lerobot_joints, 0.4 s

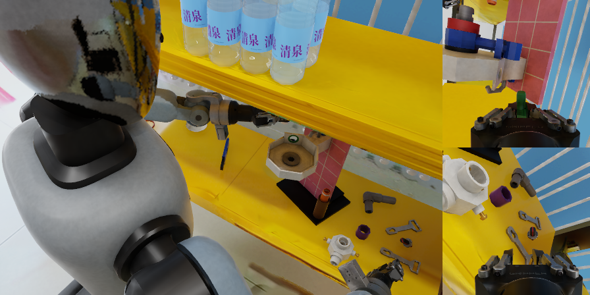R joints -57 40 0 97 -14 -19 -2, 563 -298 44, 86 13 -50, 51 -35 78, 33. L joints 32 -31 20 -98 109 18 -24, 548 96 303, 61 -78 14, 79 59 -16, 15. Camera -61 -361 924, 42 56 -71, 80 -60 0
{"right_j1.pos": -57.2, "right_j2.pos": 39.5, "right_j3.pos": 0.4, "right_j4.pos": 97.0, "right_j5.pos": -13.9, "right_j6.pos": -19.0, "right_j7.pos": -2.4, "right_grip.pos": 32, "left_j1.pos": 31.7, "left_j2.pos": -30.7, "left_j3.pos": 20.2, "left_j4.pos": -98.4, "left_j5.pos": 109.2, "left_j6.pos": 18.4, "left_j7.pos": -24.4, "left_grip.pos": 15}

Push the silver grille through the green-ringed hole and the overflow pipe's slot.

{"right_j1.pos": -41.8, "right_j2.pos": 48.8, "right_j3.pos": -8.8, "right_j4.pos": 93.2, "right_j5.pos": -28.8, "right_j6.pos": -37.4, "right_j7.pos": -13.8, "right_grip.pos": 31, "left_j1.pos": 30.2, "left_j2.pos": -35.1, "left_j3.pos": 22.5, "left_j4.pos": -87.3, "left_j5.pos": 115.9, "left_j6.pos": 25.6, "left_j7.pos": -39.7, "left_grip.pos": 0}
